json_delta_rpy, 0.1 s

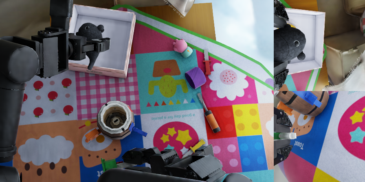R 188 35 73, 15 67 -73, -95 -10 -29, 14. L 544 108 111, 45 -35 -82, -30 -92 23, 67. Camera 144 16 1115, 23 -2 -97, -9 -100 0

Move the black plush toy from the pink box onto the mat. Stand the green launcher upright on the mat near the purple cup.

{"right": {"position": {"x": -1.2, "y": -10.1, "z": 1.2}, "rotation": {"roll": -1.6, "pitch": -1.6, "yaw": 1.7}, "grip": 0.00}, "left": {"position": {"x": -14.5, "y": 8.9, "z": -1.8}, "rotation": {"roll": 0.3, "pitch": 0.0, "yaw": 1.9}, "grip": 0.31}}
